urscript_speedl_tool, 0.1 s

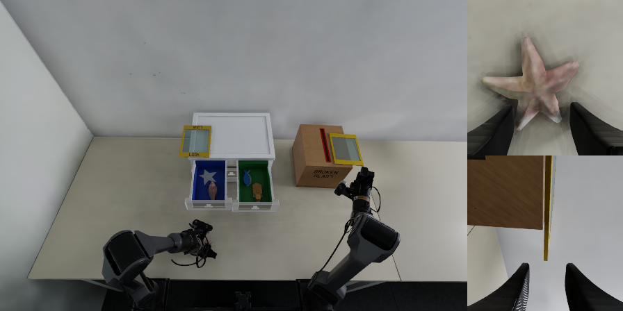R 536 859 515, 35 8 94, 1 -100 8, 28. L -120 1042 260, 6 99 15, 92 0 -40, 45. Camera 1055, 1 82 57, 100 -2 0

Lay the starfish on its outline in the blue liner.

speedl(in_tool([0.000, 0.000, 0.000, 0.00, 0.00, 0.00]), a=5) # right
rq_move(185) # right
speedl(in_tool([0.004, -0.002, -0.001, 0.00, 0.00, 0.00]), a=5) # left
rq_move(136) # left
